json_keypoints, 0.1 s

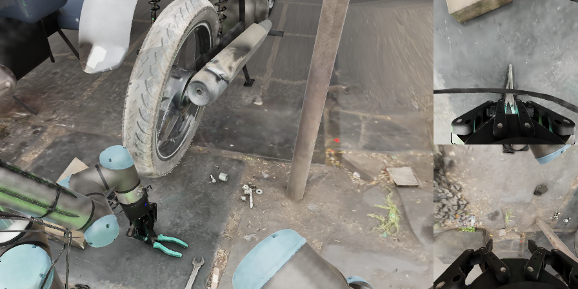R 369 -477 426, 49 -2 -87, 2 100 -1, 87. L 280 254 16, -3 -20 -98, 99 -15 0, 21. Camera -334 -100 928, 76 18 -63, 23 -97 0
{"right": {"points": [310.7, -474.8, 530.3, 368.3, -530.7, 426.3, 370.5, -423.8, 425.0]}, "left": {"points": [283.4, 277.8, 133.7, 300.2, 250.9, 16.2, 259.7, 256.9, 16.1]}}

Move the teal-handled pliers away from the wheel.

{"right": {"points": [310.7, -474.8, 530.3, 368.3, -531.1, 426.3, 370.5, -423.5, 425.0]}, "left": {"points": [283.8, 276.8, 149.2, 290.5, 251.5, 31.7, 270.7, 254.2, 31.6]}}
